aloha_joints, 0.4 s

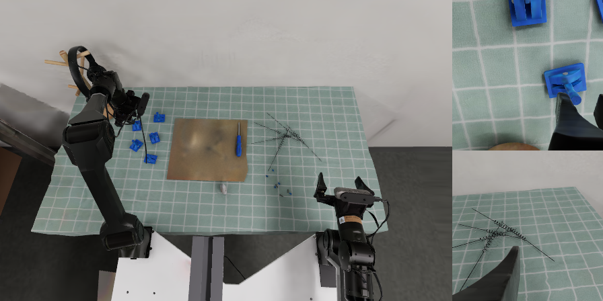R joints -5 0 2 4 21 -1, 174 -308 199, 93 -8 -35, -8 -100 0, 100. L joints 11 128 -98 1 64 109, 432 391 64, -1 0 -100, -99 15 1, 26. Camera -39 16 910, 38 1 -92, 3 -100 0
[0.188, 2.230, -1.715, 0.011, 1.116, 1.911, 0.26, -0.080, 0.007, 0.038, 0.071, 0.364, -0.012, 1.00]

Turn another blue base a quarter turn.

[0.192, 2.267, -1.703, 0.011, 1.066, 1.914, 0.26, -0.080, 0.007, 0.038, 0.071, 0.364, -0.012, 1.00]
